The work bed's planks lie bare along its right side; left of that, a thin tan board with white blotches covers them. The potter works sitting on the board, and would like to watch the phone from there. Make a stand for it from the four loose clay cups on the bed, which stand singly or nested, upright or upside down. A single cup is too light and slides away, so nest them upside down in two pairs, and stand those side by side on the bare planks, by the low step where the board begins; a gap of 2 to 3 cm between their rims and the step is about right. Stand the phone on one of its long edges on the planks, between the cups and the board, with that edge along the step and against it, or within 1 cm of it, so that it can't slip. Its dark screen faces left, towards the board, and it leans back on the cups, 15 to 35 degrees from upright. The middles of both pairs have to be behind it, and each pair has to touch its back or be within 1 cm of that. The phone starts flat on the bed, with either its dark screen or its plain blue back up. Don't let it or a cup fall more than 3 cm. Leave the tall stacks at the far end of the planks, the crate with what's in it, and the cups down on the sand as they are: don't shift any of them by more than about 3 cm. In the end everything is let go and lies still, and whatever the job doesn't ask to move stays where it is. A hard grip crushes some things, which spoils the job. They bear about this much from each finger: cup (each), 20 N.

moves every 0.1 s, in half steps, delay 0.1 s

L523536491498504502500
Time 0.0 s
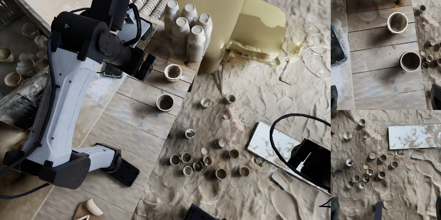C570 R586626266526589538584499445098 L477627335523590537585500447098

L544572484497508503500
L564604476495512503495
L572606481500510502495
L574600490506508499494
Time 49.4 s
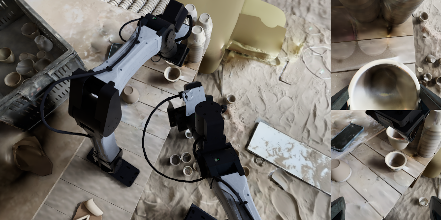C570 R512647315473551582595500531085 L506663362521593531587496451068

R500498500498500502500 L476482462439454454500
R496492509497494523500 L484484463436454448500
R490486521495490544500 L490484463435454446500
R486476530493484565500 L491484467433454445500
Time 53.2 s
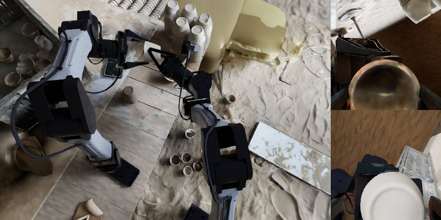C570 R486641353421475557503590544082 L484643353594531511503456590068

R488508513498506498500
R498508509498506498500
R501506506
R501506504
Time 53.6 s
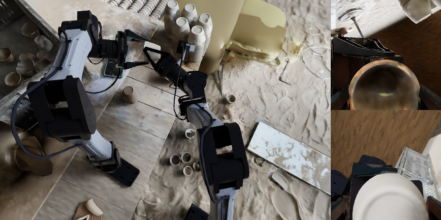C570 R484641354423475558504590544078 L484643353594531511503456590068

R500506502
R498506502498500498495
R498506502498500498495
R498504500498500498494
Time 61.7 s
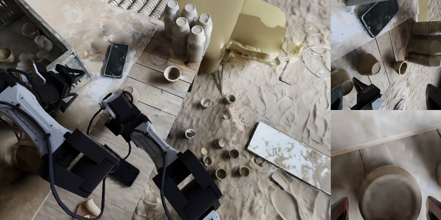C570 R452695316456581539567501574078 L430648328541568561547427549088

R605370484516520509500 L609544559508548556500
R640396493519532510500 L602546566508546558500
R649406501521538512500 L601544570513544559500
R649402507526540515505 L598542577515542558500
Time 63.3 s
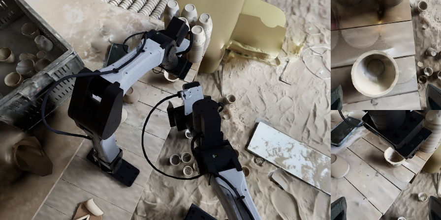C570 R512650316475555580595499530083 L508674357522594527585495447088

R503476495509500502500 L489504517510500508500
R503478495507500503500 L488504513508500509500
R502484498 L488504513508500509500
R500492500 L490504510508500507500
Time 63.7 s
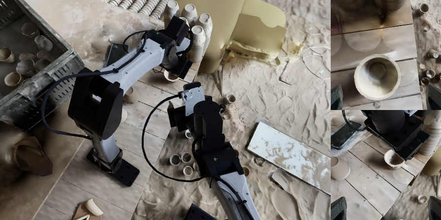C570 R512648315474552581595499530083 L507674358521593529585498447088

L493506506505500505500
L495504503
L498500500
hold
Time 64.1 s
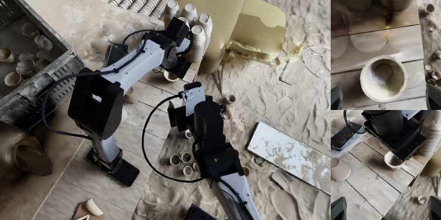C570 R512647315474552582595499530083 L506675359519593531585501447088

hold
hold
L500526500
L498550500
L498570500498500498495
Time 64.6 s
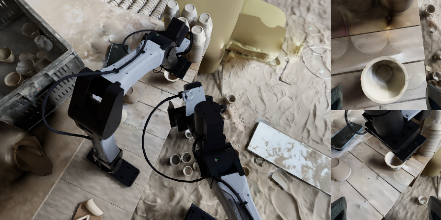C570 R512647315474552581595500531083 L506676359518593532585502447088

L501574504500500498495
L506562511502500498494
L507546513
L507528513
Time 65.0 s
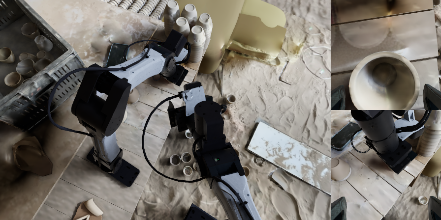C570 R512647315474552581595500531083 L505688358517594530585502447081

L506518511
L504510507
L501508504
L500508502
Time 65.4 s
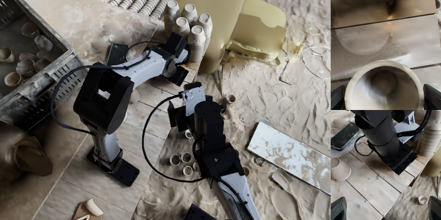C570 R512647315474552581595500531083 L506690359518593532585502447081

L498508500
L498510498498500500495
L498508498498500500495
L498506498498500500494
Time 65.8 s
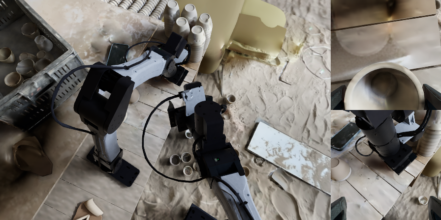C570 R512647315474552581595500531083 L506690360519593532584502447079

L498502500498500500494
L500500500500500500494
L500500500500500500494
L500498500500500500494
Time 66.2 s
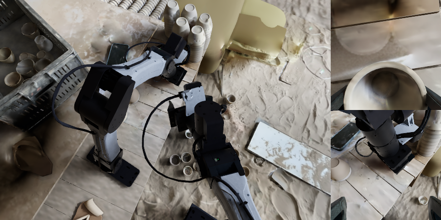C570 R512647315474552582595500531083 L506691360518593532585502447069

hold
hold
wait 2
L500462500500498498500
L500426500497498497500
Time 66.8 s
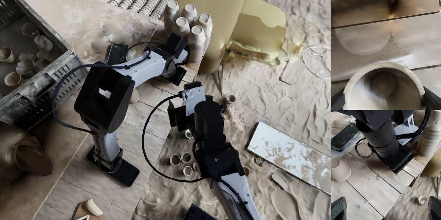C570 R512647315474552582595500531083 L506691360518593532585502447067

L493404497487488488500
L492390500483478477500
L483400489470466465500
L478416476458460458500
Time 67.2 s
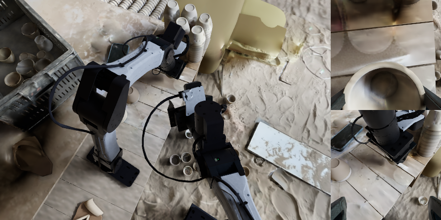C570 R512647315474552582595500531083 L504682361520594527587496452067

L479426470449456454500
L484430465446454450500
R494498520498494521500 L490428465446452448500
R488494537496490540500 L494432464444452447500
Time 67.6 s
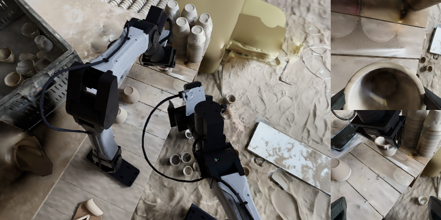C570 R512647315473552581595501531083 L498673361533593514593471477067

R478490558497484560500 L494432464443452445500
R465480565497478572500 L495432466443454445500
R455470567501474580500 L497432468441454445500
R451460566502472585500 L498430470441454443500
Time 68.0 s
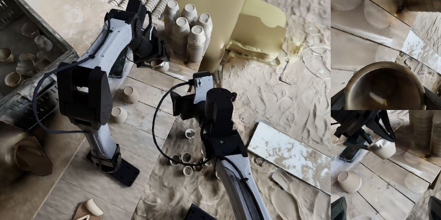C570 R512649324459547578591527532083 L493666359552586503585448510067

R450454564504472587500 L498428474441454443500
R452452563504472587500 L498430474441454443500
R454448563504472587500 L498428474441452443500
R458444560504472587500 L499428476440452441500
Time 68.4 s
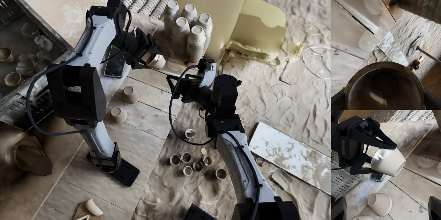C570 R507649337437527572569563537083 L489659357570572499565437543067

R462442559506472585500 L496428472440452441500
R467440556506474585500 L494420471440452439500
R471442547506476576500 L494412473444454440500
R475444538507478572500 L493406475449454441500
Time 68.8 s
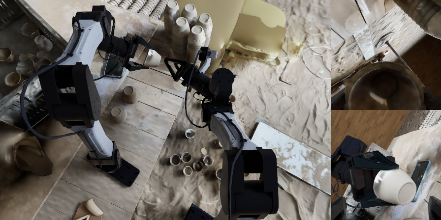C570 R503647348425503566538584539083 L486656356583556501540441570067

R481448518507484552500 L498416480459464450500
R486456503508488535500 L501426485466472458500
R488466490507492521500 L508440490479484468500
R488478490506494511500 L510452490487492476500
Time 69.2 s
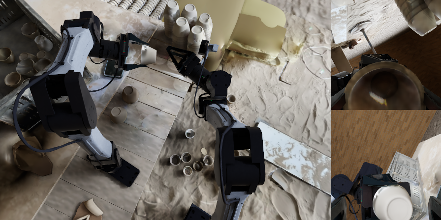C570 R502643355424481562510591541083 L483649354591541509512452587067

R489496494503496505500 L510460490494496481500
R489508496 L510462488497498484500
R489512498 L510464488497498484500
R491512498 L507464486497498486500
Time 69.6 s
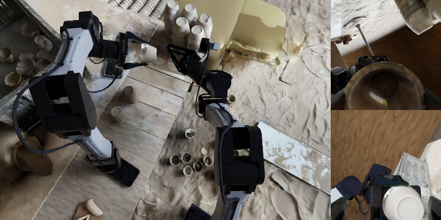C570 R501638354423475559504590544083 L483647355592537511507456590067

R496508499 L508468488499500488500
R500504498 L504478491500500492500
L503490495
R500504500
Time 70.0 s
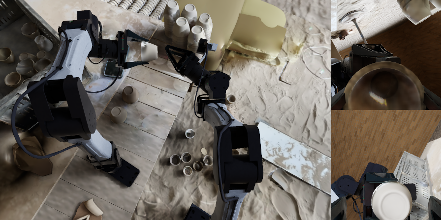C570 R500639354423475558504590544083 L484643353594532512504455589067

R500506500
R500506500
R500504500
R500504500
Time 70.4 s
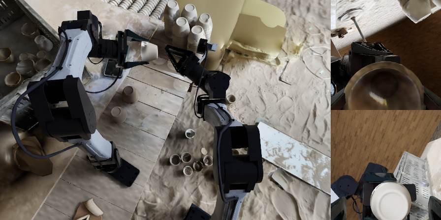C570 R500639354423475558504590544083 L484643353594531511504456590067

R500504500
R500504500
R500504500
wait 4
R476506503
R449510503498502498500
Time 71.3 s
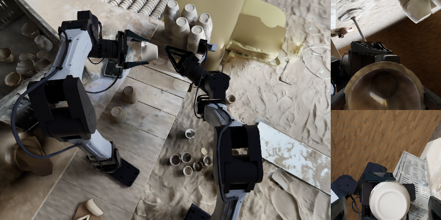C570 R500640353423475559504590544083 L484643353594531511504456590067

R426512506
R418514509
R433510512
R453506518498506500500
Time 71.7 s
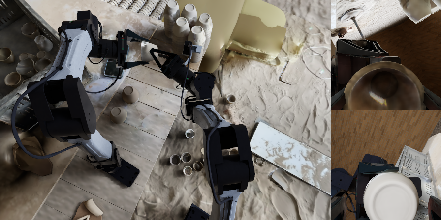C570 R488641352421476557504590544083 L484643353594531511504456590067

R476496522500508500495
R488488521502508502495
R497486517504506501500
R501486514504504501500
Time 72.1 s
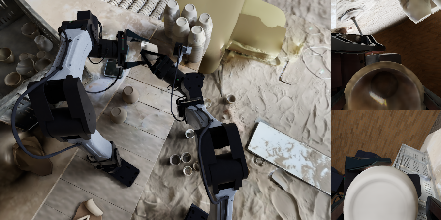C570 R481644353422478558505591541079 L484643353594531511504456590067

R503486512
R502486510
R502486510502502502495
R502486510504502501495
R502488508502502502494
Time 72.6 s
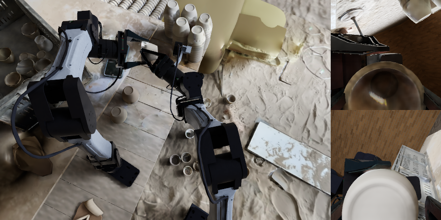C570 R481643354422478559506591542075 L484643353594531511504456590067

R503494503502502500494
R502500502500502500494
R502500502500500500494
R502500500500500500494
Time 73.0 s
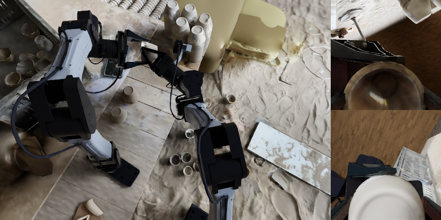C570 R481642354423477559506590543067 L484643353594531511504456590067

R500500500500500500495
hold
hold
R502500500500500500507
hold
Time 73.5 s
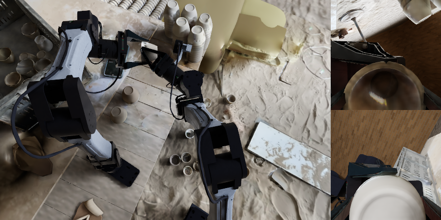C570 R481642354423477559506590543066 L484643353594532511504456590067

hold
hold
L500500500500500498521
L500500500500500498522
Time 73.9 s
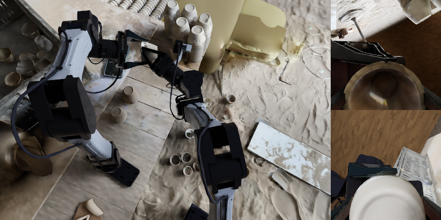C570 R481642354423477559506590543066 L484643353594532511504456590071

L500500500500500500513
hold
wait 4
R526498497502500498500 L489496498
R552498493 L476494495
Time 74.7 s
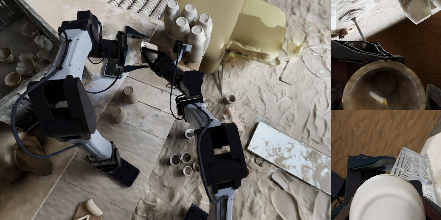C570 R481642354423477559506590542066 L484643353594532511504456590088

R546510476504494481500 L448492485504494509500
R530516459507490466500 L423494476508488517500
R484516436513484446500 L393500458513482530500
R447506417518478433500 L372502439517480543500
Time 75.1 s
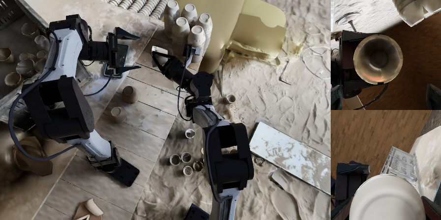C570 R489649354422486561515591539066 L475642352593533518499455589088

R427508409522474424500 L363504425521478551500
R423526408522472420500 L362512419518480553500
R430552411517474417500 L364520417514480554500
R438572413510476414500 L362522419512482555500
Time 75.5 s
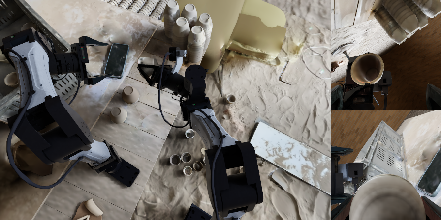C570 R479650343415509552540576551066 L451640343578548540493443582088

R445574414510480414500 L364522419512482555500
R449560417512480414500 L364520419512484555500
R452542420518480414500 L365516423512486555500
R457530425521480416500 L363512425514486556500
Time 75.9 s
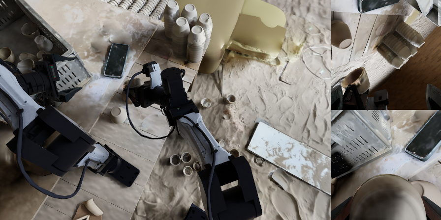C570 R468664330420543542560554559066 L427642332556561557492436576088

R462528426521482416500 L360506428515486558500
R466532428519484416500 L356504431515484558500
R476538438517486427500 L365506441514486556500
R485544450515490435500 L371508450511488551500
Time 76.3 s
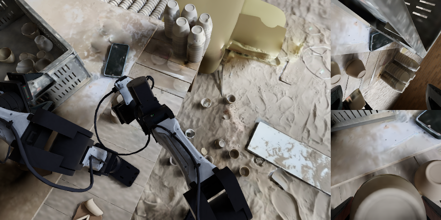C570 R457671318438568538568522570066 L405642320530565570497428569088

R504546472511496455500 L405510467506496540500
R512546491506500470500 L433506482504500530500
R517530503503502485500 L464502493500504520500
R515518501500502492500 L477500499499504515500
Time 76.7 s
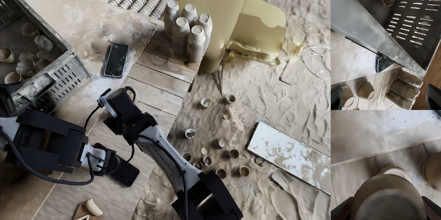C570 R455677313452578540567503575066 L393643314515566574504425566088

R509508496 L482500500498504511500
R507506496 L484500499498504509500
R505506495 L484500499498504509500
R505506495 L484500499498504509500
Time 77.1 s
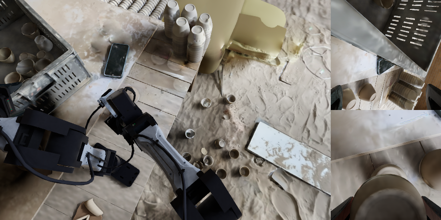C570 R455678313454579541567501574066 L392643314514566574506425566088

R505506495 L487502499497502507500
R505504495 L493504497
R503502497 L495504497
L498504498
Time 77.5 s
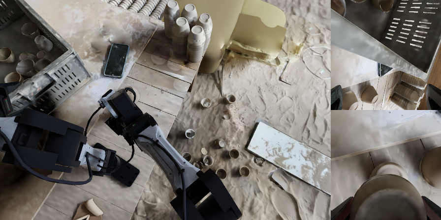C570 R456679313454579540567501574066 L391643314513566574509425566088

hold
hold
hold
hold
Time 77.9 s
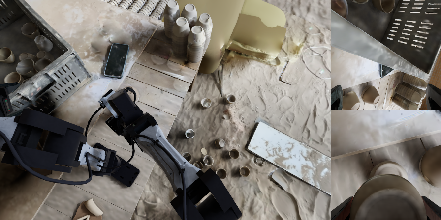C570 R456679313454579540567501574066 L390643314513567573510426566088

hold
R483504518
R465512536
R455522547
R453530547
R471538527
